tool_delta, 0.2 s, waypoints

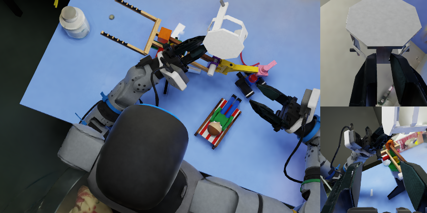R 210 757 193, -83 -14 54, 46 37 81, 45. L 97 738 307, 86 -35 38, 50 74 -45, 15. Camera 1008, 0 98 22, 100 0 0

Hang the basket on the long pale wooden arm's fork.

R503500501500499499499 L513540491488510495485
